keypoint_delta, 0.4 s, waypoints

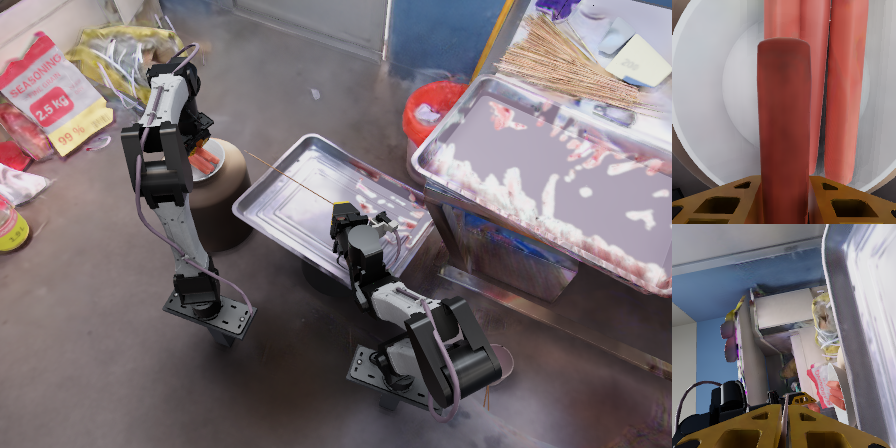R 2 808 587, -29 10 95, -13 98 -14, 2. L -365 840 796, -14 98 11, 60 0 80, 17. Camera 1208, 0 83 56, 100 0 0

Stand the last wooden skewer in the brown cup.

R500500500499504499501496501 L473517501503501495508502503
